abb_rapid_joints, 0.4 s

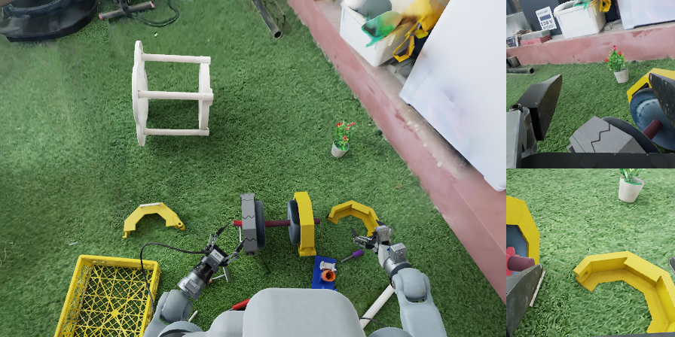R joints -95 56 40 107 26 -19 -17, 425 -333 246, 80 23 -56, 28 -96 1, 101. L joints 109 -60 -32 -119 -9 -20 19, 346 134 381, 81 -58 -7, -58 -78 -22, 71. Camera 63 58 1472, 43 2 -90, 3 -100 -1
T_ROB_R: MoveAbsJ [-94.7,56.2,40.4,106.9,26.2,-19.1,-16.7], vmax, fine, tool0;
T_ROB_R: g_MoveTo 101.4;
T_ROB_L: MoveAbsJ [108.6,-60.4,-32.4,-119.0,-8.5,-20.4,18.5], vmax, fine, tool0;
T_ROB_L: g_MoveTo 70.9;

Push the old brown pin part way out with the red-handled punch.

T_ROB_L: MoveAbsJ [99.4,-54.0,-27.1,-107.7,5.8,-38.5,27.0], vmax, fine, tool0;
T_ROB_L: g_MoveTo 70.3;
